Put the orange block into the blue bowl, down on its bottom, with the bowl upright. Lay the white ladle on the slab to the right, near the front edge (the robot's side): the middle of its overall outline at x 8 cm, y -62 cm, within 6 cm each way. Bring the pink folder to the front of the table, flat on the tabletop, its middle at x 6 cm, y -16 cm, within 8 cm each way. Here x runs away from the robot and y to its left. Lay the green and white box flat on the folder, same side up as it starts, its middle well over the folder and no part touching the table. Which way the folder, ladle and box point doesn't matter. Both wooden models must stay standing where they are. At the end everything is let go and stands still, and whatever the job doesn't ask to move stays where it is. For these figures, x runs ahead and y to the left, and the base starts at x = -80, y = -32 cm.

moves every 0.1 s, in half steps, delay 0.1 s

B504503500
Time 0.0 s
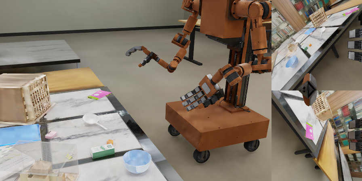C520 R504647826447578466546493412114e614611862 L591662633422525442441505581121e682609651 E500547

R496498499 L502504505 B508505498
R496498499 L502504505 B512508497
R496498501 B515510496
R496498501 B517511496
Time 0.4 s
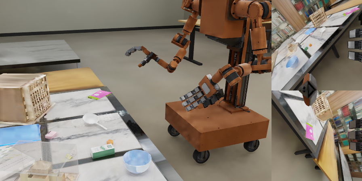C520 R503647825447578466546493412114e613611861 L590662632422525442442505581121e681609650 E500547

R498498499 B517512495
R498498499 B517512495
B517512495
B517512495
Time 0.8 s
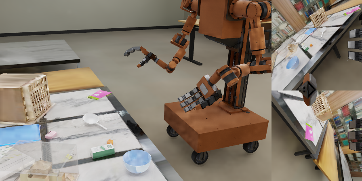C520 R500647823447578467546493411114e611611857 L586662628422525443442505581121e677609646 E500547

B517512495
B517512494
B517512494
B517511494
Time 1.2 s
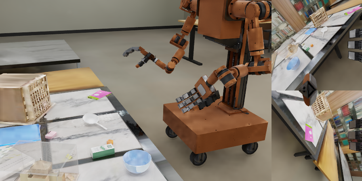C520 R498647820446578467545493411114e609611854 L582662625421525444443505582121e673609642 E500547

B517511494
B518511495
B518512495
B518512495
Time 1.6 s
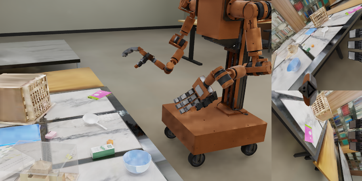C520 R495647818446578468544493411114e606611850 L577662622421525444444505583121e669609638 E500547

B517512495
B517512495
B517512494
B517512494
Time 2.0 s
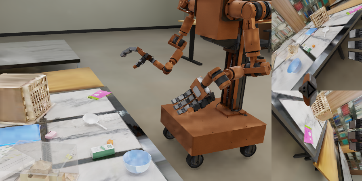C520 R493647815446578468543493410114e604611847 L573662619420525445444505583121e665609634 E500547

B517512495
B517511494
B517511495
B517511495
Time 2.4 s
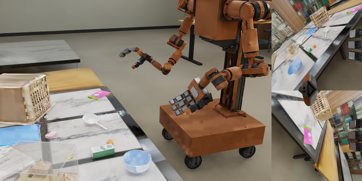C520 R490647813445578469543493410114e601611843 L568662615420525446445505583121e660609630 E500547

B517512494
B517512494
B517512495
B517512495
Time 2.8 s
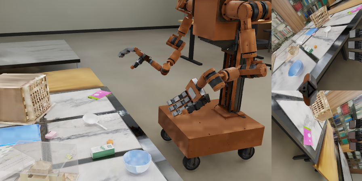C520 R487647810445578469542493409114e599611840 L564662612419525447446505584121e656609626 E500547

B517512495
B517512494
B517512494
B517511494
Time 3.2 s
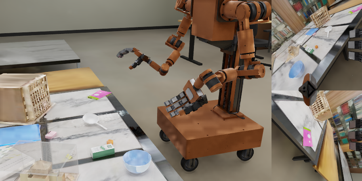C520 R484647808445578470541493409114e597611837 L559662609419525447447505584121e651609622 E500547

B517511495
B517511495
B517512495
B517512495
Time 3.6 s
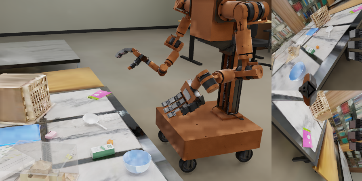C520 R482647806445578470540493409114e594611833 L555662607418525448447505585121e647609618 E500547

B517512495
B517512494
B517512494
B517512495
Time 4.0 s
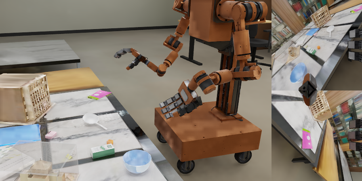C520 R479647803444578471539493408114e592611830 L550662603418525449448505585121e642609614 E500547

B517512494
B517512495
B517511495
B517511495
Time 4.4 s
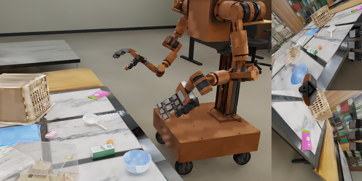C520 R476647801444578471538493408114e589611827 L546662600417525450449505586121e638609611 E500547

B517511494
B517512494
B517512494
B517512495
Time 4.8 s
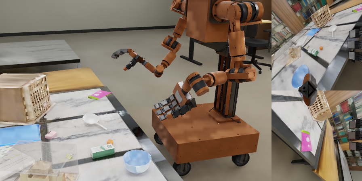C520 R473647799444578472538493408114e587611823 L541662598417525450450505586121e633609607 E500547

B517512495
B517512495
B517512495
B517512494
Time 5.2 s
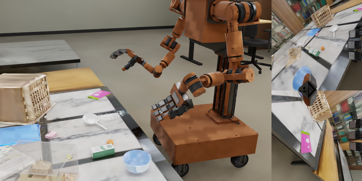C520 R471647797444578472537493407114e584611820 L537662595417525451451505587121e629609603 E500547

B517512494
B517512495
B517512495
B517512495
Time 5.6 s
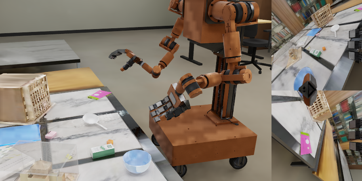C520 R468647794443578473536493407114e582611817 L532662592416525452451505587121e624609599 E500547

B517512494
B517512494
B517512494
B517511494
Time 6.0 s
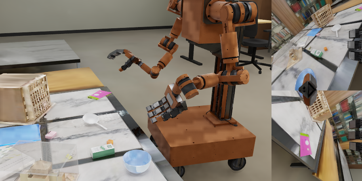C520 R465647792443578473535493407114e579611813 L527662589416525453452505588121e620609596 E500547

B517511495
B517511495
B517512495
B517512495
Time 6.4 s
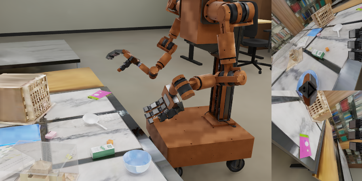C520 R462647790443578474534493406114e576611810 L522662587415525453453505588121e615609592 E500547

B517512495
B517512494
B517512494
B517512494
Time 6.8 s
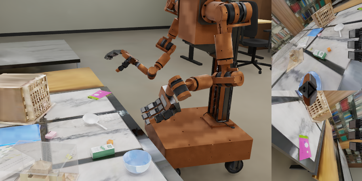C520 R459647788443578474533493406114e573611807 L518662584415525454454505589121e610609589 E500547

B517512494
B517512495
B517512495
B517512495
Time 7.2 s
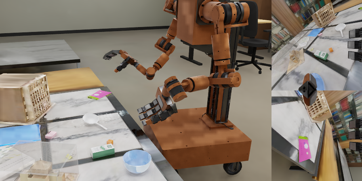C520 R456647786442578475532493406114e571611804 L513662581414525455455505589121e606609585 E500547

B517512495
B517512495
B517512494
B513509496
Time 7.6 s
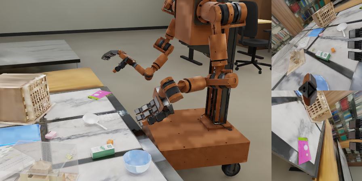C520 R453647784442578475532493405114e568611801 L508662578414525456455505589121e601609582 E500547

B509506497
B505504498
hold
hold
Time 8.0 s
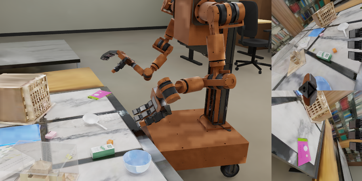C520 R452647783442578476531493405114e566611800 L505662577414525456456505590121e598609580 E500547

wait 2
R489490514503500496500 L499492492504496499493
R479480529508498491500 L499482484508490499493
R463466550515496484500 L497466471516482499500
R450452568518496479500 L495454459525474498500
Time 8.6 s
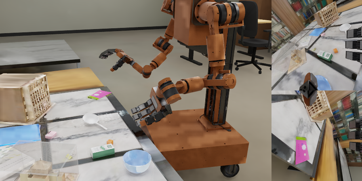C520 R448644786446581478532496405114e567609806 L506659574417528453451501587115e597609579 E500547

R441442581520494477500 L494444452529468497500
R439438585522492475500 L497440449531466497500
R439438585522494475500 L495440448533466498500
R437438584522494475500 L494442450533464498500
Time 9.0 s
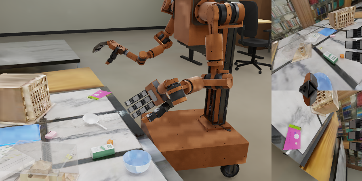C520 R436632803462592491535505407114e567603826 L505648564431542442431486571115e591608578 E500547

R437440584523494473500 L492444452531466499500
R435436584521494475500 L494444452533466498500e478492488
R435436582519494475500 L494444452533464498500e485494483
R435436582521494475500 L492444452531464499500
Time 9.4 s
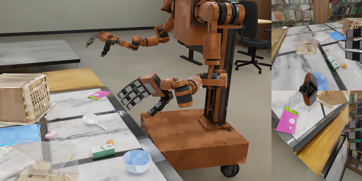C520 R424621819479598505540513409114e563595838 L504638556446557438417475549115e585607577 E500547

R441440571516494478500 L492446452531464499500
R449448562514494480500 L494446454533464498500
R464464543508496487500 L494444452533464498500e501496482
R478476523503498494500 L494446452531466499500e514500478
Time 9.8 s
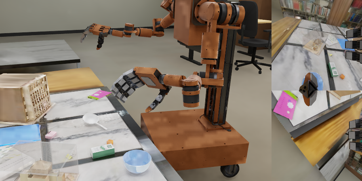C520 R411608837497598521546520413114e552584848 L503625544467575443406469513115e579604576 E500547

R490488510 L495446448531466499500
R498496502 L495444448531464497500
L493442448531464497500e502498488
L495442448531464497500e515502484
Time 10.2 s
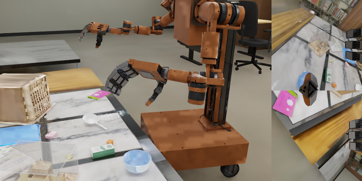C520 R409607839499598522546520414114e550581850 L502613534483588456406472481115e578603573 E500547

L495440446529466497500
L495440444529464497500
L494448452523470498500e509500483
L496460463518478499500e528504478
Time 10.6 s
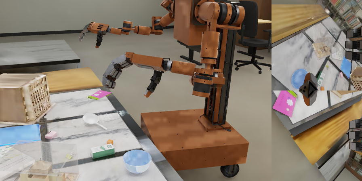C520 R409607839499598522546520414114e550581850 L501601523494596474414482452114e578603570 E500547

L498476475513486498500
L499482482508490499500
L499492492504496501500e520504491
Le524506492
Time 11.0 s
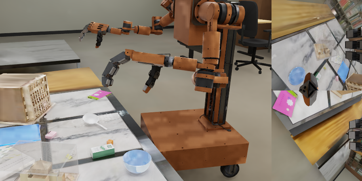C520 R409607839499598522546520414114e550581850 L501596518497598482419487443114e581603567 E500547

hold
hold
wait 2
R500516500e500514502 L500514500e500516500
R500530500e500528502 L500528500e500528500
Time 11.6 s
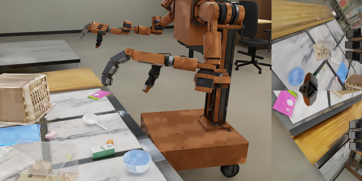C520 R409607839499598522547520414114e550582850 L501596518496598482419487442114e583604566 E500547

R500536500e500536500 L500536500e500536502
R500536500e500536500 L500536500e500536502
R500536500e500536500 L500536500e502536500
R500536500e500536500 L500536500e502536500
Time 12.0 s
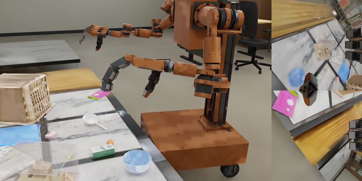C520 R409614839499598522547520414114e550588851 L501602518496598482419487442114e583610566 E500547

R500536500e500536500 L500536500e500536502
R500536500e500536500 L500536500e500536502
R500536500e500536500 L500536500e500536500
R500536500e500536500 L500536500e500536500
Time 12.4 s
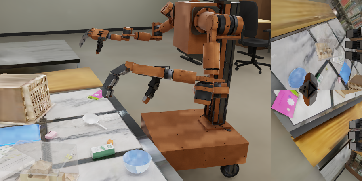C520 R409620839499598522547520414114e550595851 L501609518496598482419487442114e583617566 E500547

R500536502e500536500 L500536500e500536500
R500536500e500536500 L500536500e500536500
R500536500e500536500 L500536500e500536500
R500536500e500536500 L500536500e500536500
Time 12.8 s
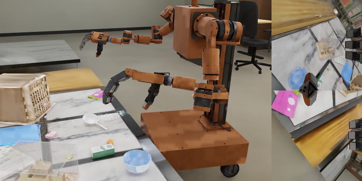C520 R409627839499598522547520414114e550602851 L501616518496598482419487442114e583624566 E500547

R500536500e500536500 L500536500e500536500
R500536500e500536500 L500536500e500536500
R500536500e500536500 L500536500e500536500
R500536500e500536500 L500536500e500536500
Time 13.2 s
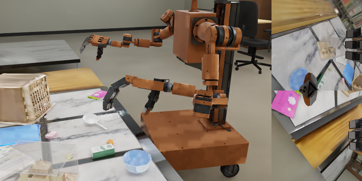C520 R409634839499598522547520414114e550609851 L501623518496598482419487442114e583631566 E500547

R500536500e500536500 L500536500e500536500
R500536500e500536500 L500536500e500536500
R500536502e500536500 L500536500e500536500
R500536500e500536500 L500536500e500536500
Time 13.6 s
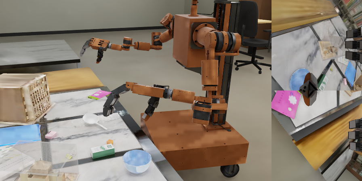C520 R409641839499598522547520414114e550615851 L501630518496598482419487442114e583637566 E500547

R500534500e500536500 L500536500e500536500
R500536500e500536500 L500536500e500536500
R500536500e500536500 L500536500e500536500
R500536500e500536500 L500536500e500536500
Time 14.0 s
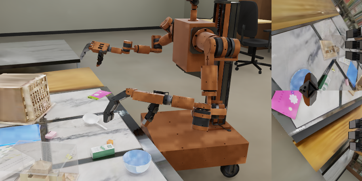C520 R409649839499598522547520414114e550623851 L501637518496598482419487442114e583645566 E500547

R500536500e500536500 L500536500e500536500
R500536500e500536500 L500536500e500536500
R500536500e500536500 L500536500e500536500
R500536500e500536500 L500536500e500536500
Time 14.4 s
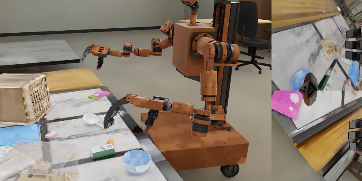C520 R409656839499598522547520414114e550630851 L501644518496598482419487442114e583652566 E500547

R500536500e500536500 L500536500e500536500
R500536500e500534500 L500536500e500536500
R500536500e500534500 L500536498e500536500
R500534500e500536500 L500536500e500536500
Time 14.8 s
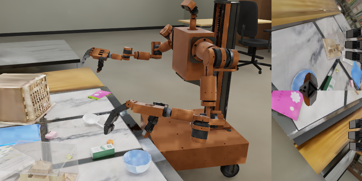C520 R409663839499598522547520414114e550637851 L501651518496598482419487442114e583659566 E500547

R500536500e500536500 L500534500e500536500
R500536502e500536500 L500536500e500536500
R500536502e500536500 L500536500e500536502
R500536500e500536500 L500536500e500536502
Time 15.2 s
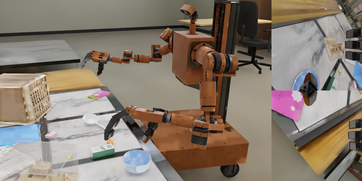C520 R409670839499598522547520414114e550644851 L501658518496598482419487442114e583666566 E500547

R500536500e500536500 L500536500e500536500
R500536500e500536500 L500536500e502538500
R500536500e500536500 L500536500e502536500
R500536500e500536500 L500536500e500536502
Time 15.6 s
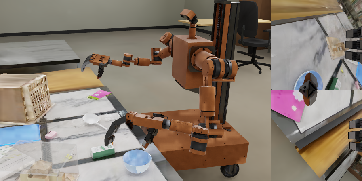C520 R409677839499598522547520414114e550651851 L501665518496598482419487442115e583673566 E500547

R500534500e500536500 L500536500e500536502
R500536500e500536500 L500536500e500536502
R500536500e500536500 L500534500e500536502
R500536500e500536500 L500534500e500538500
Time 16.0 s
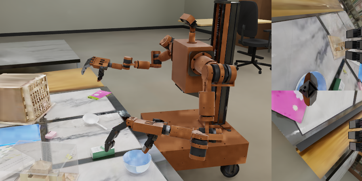C520 R409683839499598522547520414114e550657851 L501672518496598482419487442115e583679566 E500547

R500524500e500524500 L500524500e502526502
R500512500e500512500 L500512500e502514502
R500506500e500506500 L500506500e500506502
R500504500e500506502 L500506500e500508502
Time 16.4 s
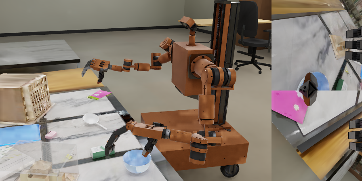C520 R409688839499598522547520414114e550661851 L501676518497598482419487442115e583684566 E500547

R500506500e500508502 L500506500e500510500
R500506500e499508504 L500506500e498512500
R500506500e499510504 L500506500e498514500
R500506498e500510502 L500508500e500510500
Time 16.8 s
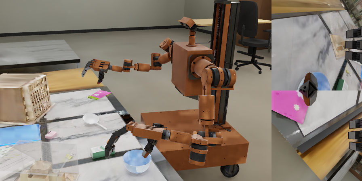C520 R409689839499598522547520414114e550662850 L501678518497598482419487442115e583685566 E500547

R500506500e500506500 L500504500e500508500
R500506500e500506502 L500504500e500508500
R500506500e500508502 L500506500e498510500
R500506500e500510502 L500506500e498512500
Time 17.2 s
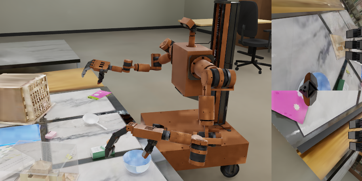C520 R409689839499598522547520414114e550663851 L501678518497598482419487442115e583685566 E500547

R500508500e500508502 L500508500e500510500
R500506500e500506502 L500506500e500508500
R500504500e500508502 L500506500e500510500
R500504500e500508502 L500504500e498510500
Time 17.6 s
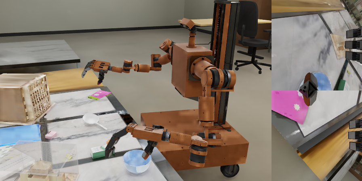C520 R409690839499598522547520414114e550664851 L501679518497598482419487442115e583687566 E500547

R500508500e499510504 L500504500e498512500
R500508500e500508502 L500508500e500510500
Re500504502 L500504500e500506502
Re500504502 Le500506500
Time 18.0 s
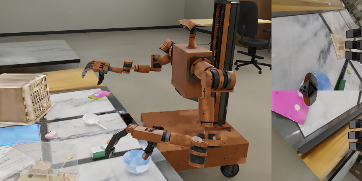C520 R409691839499598522547520414114e550666850 L501680518497598482419487443115e583688566 E500547

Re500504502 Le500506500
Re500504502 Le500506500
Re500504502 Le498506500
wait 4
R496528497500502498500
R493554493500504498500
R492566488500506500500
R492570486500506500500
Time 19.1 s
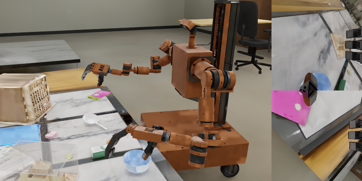C520 R408698838500598522545520413114e549669847 L501680518497598482419487443115e583688566 E500547

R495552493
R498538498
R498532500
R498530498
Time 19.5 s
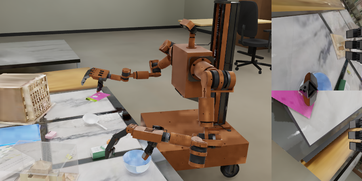C520 R407708836500598521544519412114e548674840 L501680518497598482419487442115e583688566 E500547

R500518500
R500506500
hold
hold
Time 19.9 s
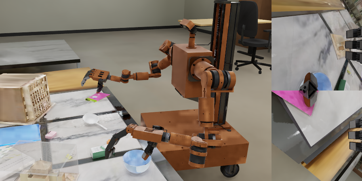C520 R407711837499598521543519412114e548675838 L501680518497598482419487442115e583688566 E500547

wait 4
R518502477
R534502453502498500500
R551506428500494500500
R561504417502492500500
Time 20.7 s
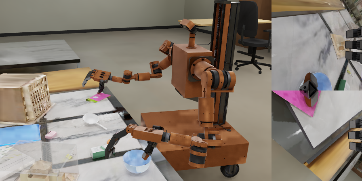C520 R410711833499597522543520412114e550676838 L501680518497598482419487442115e583688566 E500547

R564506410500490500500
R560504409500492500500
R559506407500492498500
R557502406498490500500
